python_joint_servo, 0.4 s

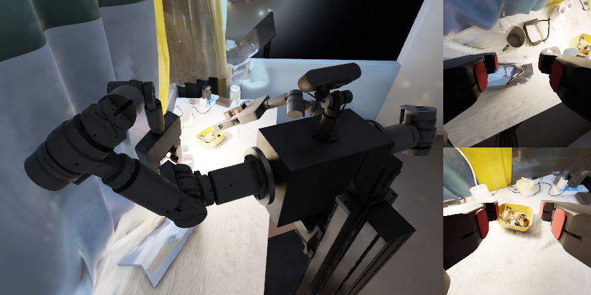R joints 157 -93 23 77 34 -59 -147, 668 65 153, 61 54 -58, 66 -75 -1, 106. L joints 91 -58 -90 -111 37 -54 125, 324 421 221, 31 -2 -95, 60 -78 21, 106. Camera -431 449 981, 71 -25 -66, -33 -94 0
right.servo_j([2.746, -1.631, 0.410, 1.335, 0.587, -1.031, -2.570])
right.gripper.move(0.106)
left.servo_j([1.587, -1.016, -1.574, -1.939, 0.647, -0.940, 2.184])
left.gripper.move(0.106)

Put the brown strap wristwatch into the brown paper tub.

right.servo_j([2.753, -1.633, 0.412, 1.332, 0.603, -1.042, -2.575])
